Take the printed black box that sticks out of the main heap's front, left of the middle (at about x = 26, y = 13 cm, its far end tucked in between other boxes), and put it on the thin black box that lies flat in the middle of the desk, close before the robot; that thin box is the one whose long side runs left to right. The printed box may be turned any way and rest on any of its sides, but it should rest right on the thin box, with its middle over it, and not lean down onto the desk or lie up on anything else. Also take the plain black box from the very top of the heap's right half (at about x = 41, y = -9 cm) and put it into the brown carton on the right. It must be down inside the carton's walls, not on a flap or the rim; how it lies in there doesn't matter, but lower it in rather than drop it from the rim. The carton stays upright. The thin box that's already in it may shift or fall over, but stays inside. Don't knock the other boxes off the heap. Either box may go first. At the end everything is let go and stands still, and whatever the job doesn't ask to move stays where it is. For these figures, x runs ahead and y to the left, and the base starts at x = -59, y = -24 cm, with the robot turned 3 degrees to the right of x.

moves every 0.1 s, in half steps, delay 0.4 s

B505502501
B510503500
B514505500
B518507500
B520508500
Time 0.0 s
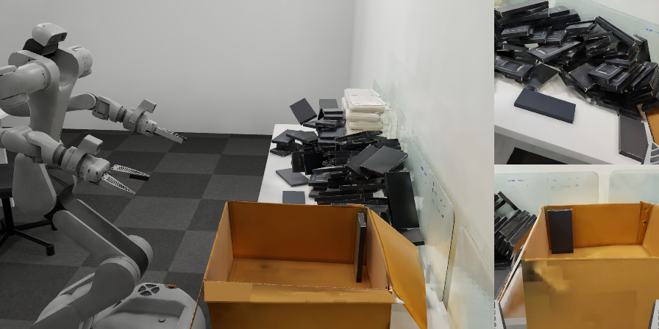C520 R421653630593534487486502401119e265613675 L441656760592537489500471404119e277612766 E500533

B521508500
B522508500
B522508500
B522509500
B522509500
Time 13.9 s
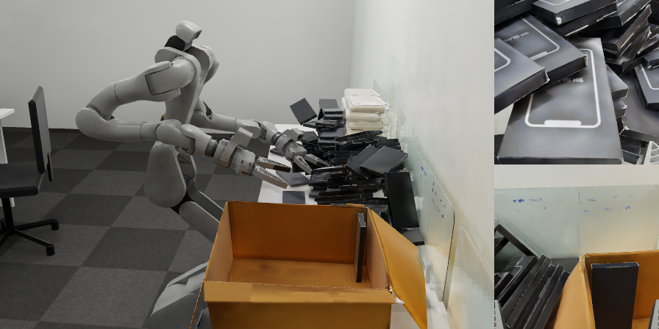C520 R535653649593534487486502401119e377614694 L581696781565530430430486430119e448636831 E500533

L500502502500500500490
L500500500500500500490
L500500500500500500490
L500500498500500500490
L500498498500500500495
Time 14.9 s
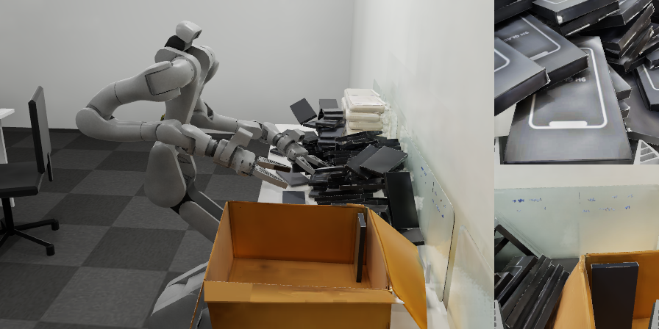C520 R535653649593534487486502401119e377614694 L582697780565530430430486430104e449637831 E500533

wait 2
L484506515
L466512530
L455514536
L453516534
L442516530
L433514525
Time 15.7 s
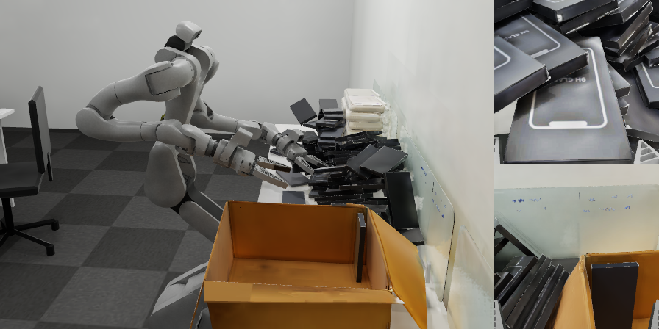C520 R535653649593534487486502401119e377614694 L580698783565530430430486430104e448636831 E500533

L427514524
L448510516e472476515
L448510514e476474516
L436512520
L429514524
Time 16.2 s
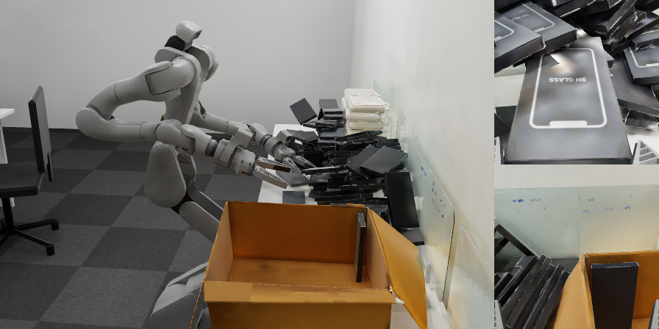C520 R535653649593534487486502401119e377614694 L565701790565530430430486430103e440633832 E500533

L450510516
L456512505511512502500e500468528
L453512499521526505500e514450546
L463512496525530504500
L478510489525532504500
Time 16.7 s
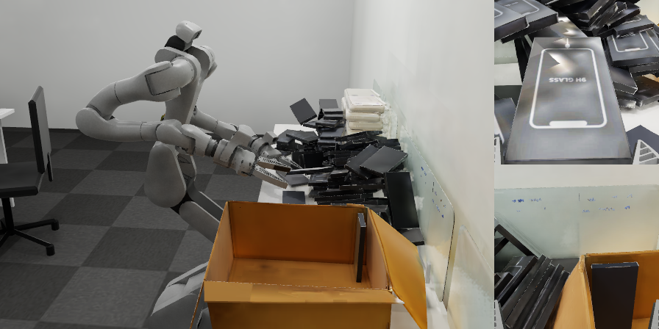C520 R535653649593534487486502401119e377614694 L552704794564530430430486430103e434628834 E500533

L485508484525532504500e541452544
L487510480527530506500e545446543
L485514482521524505500
L485512482513516504500
L490510485509510503500
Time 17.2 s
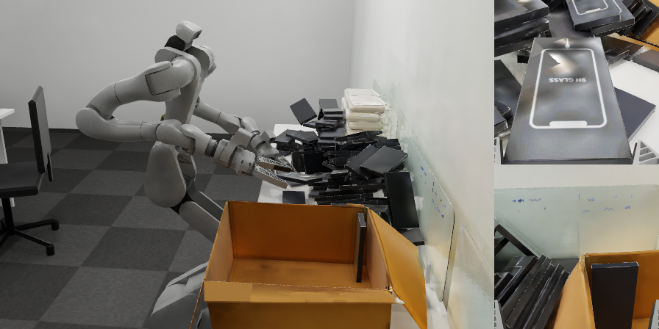C520 R535653649593534487486502401119e377614694 L544707791544547424415495448103e438619842 E500533

L494506487506506501500
L494506491506506501500e514480512
L492506491504506501500e516478514
L493504493504506501500
L496502490504504499500
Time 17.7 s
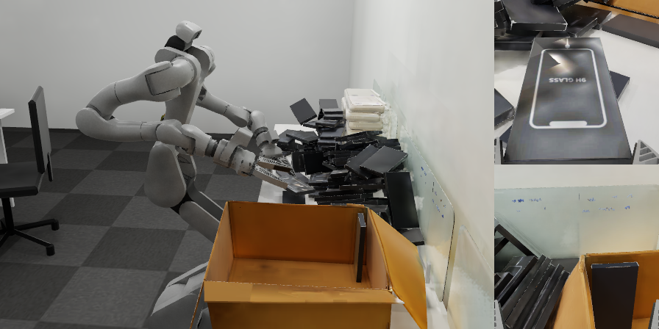C520 R535653649593534487486502401119e377614694 L541710787532557425409499460103e445613847 E500533

L496504490504504499500
L495504497
hold
hold
hold
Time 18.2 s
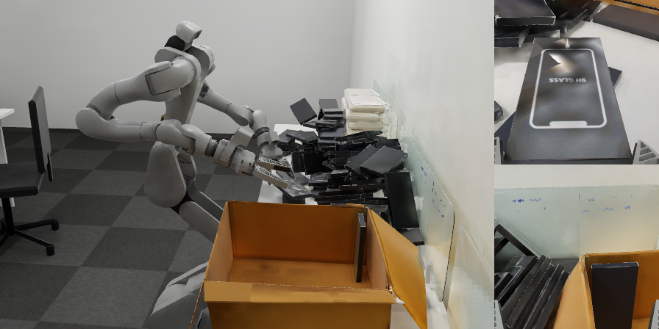C520 R535653649593534487486502401119e377614694 L540711785529560425407500464103e447610849 E500533

L507514493
L512524488500502500500
L518522489
L517508495
L514506496500502498500
L509510494
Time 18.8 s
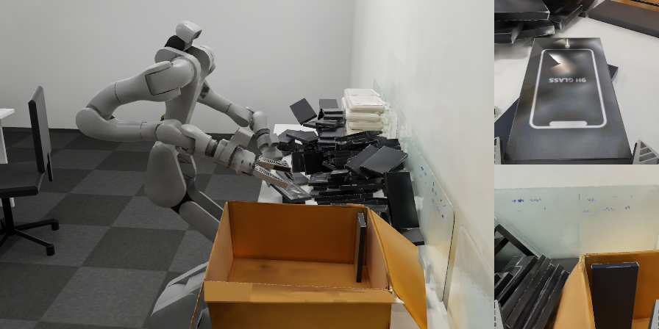C520 R535653649593534487486502401119e377614694 L540715784527561425406498465103e449611849 E500533

L509508492498504498500
L507506493e520502501
L509504494e516498501
L512502496
L512504496
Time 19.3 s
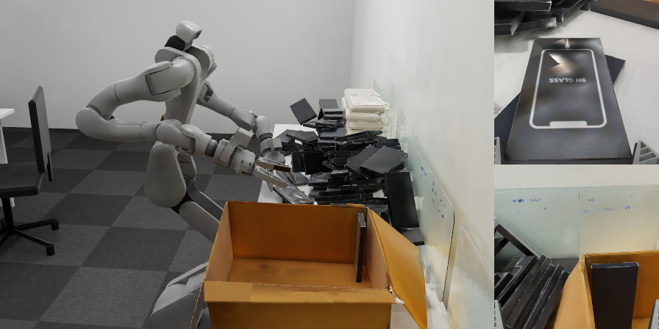C520 R535653649593534487486502401119e377614694 L542718782526561425406498466103e453614848 E500533

L510504496
L508500497
L506498499
hold
hold
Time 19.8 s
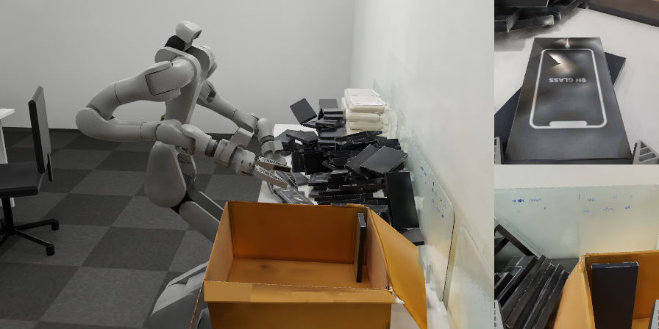C520 R535653649593534487486502401119e377614694 L543720781525560424406498467103e456615847 E500533

hold
hold
L500500500500500500518
L500500500500502500518
L500500500500502500511
hold
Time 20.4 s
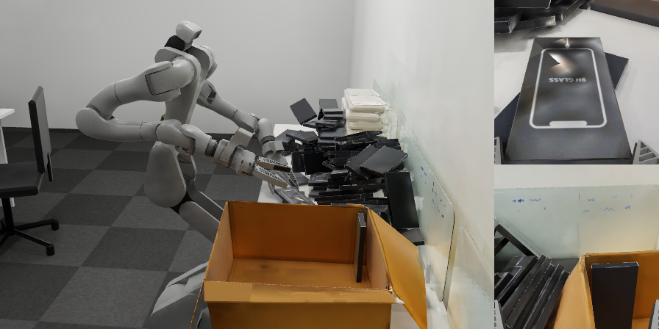C520 R535653649593534487486502401119e377614694 L544720781526560424406499467103e456616847 E500533

hold
hold
hold
L490472524500498500500
L480442550
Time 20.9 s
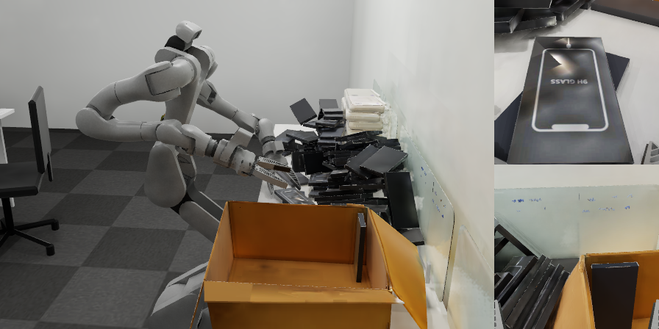C520 R535653649593534487486502401119e377614694 L544720781525560424405499468119e455614848 E500533

L462430542500492502500
L453426526500486502500
L446430517499482506500
L444430517499480506500
L446428517499480504500
L448426516499480504500
L465460510499488506500
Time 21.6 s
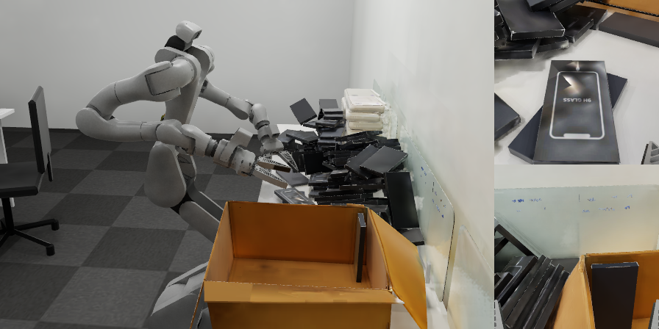C520 R535653649593534487486502401119e377614694 L540700790533560427409502459119e442601851 E500533

L480496503499494504500
L496502503
hold
hold
hold
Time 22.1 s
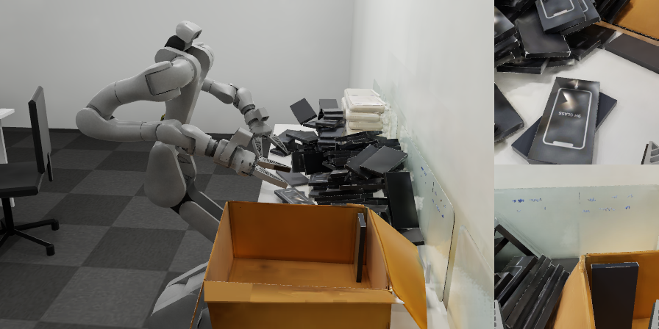C520 R535653649593534487486502401119e378614694 L532686794540560431414500449119e425590849 E500533

R527496514499490504500
R553494528499478506500
R566482532499476504500
R568480532499476504500
R570480533499474506500
R570478529497476505500
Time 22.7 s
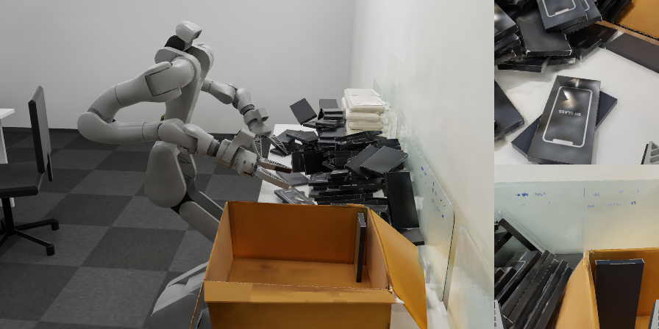C520 R539654651592538494493502400119e384623689 L532686794541560432414500448119e425590849 E500533

R571476529496476503500
R571482529497474505500
R567482526497476507500e642534402
R569482523497476507500
R572482519495478505500
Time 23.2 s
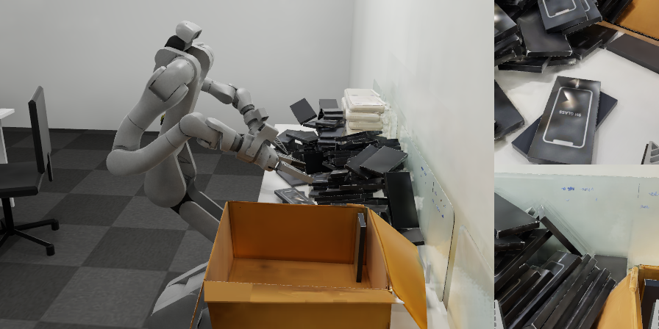C520 R555652660588545514515502401119e412647668 L532686794541560432414500448119e425590849 E500533

R567486514495480507500
R567488512493478507500e600454391
R570488517495476507500
R568482518497478507500
R568478520497478505500
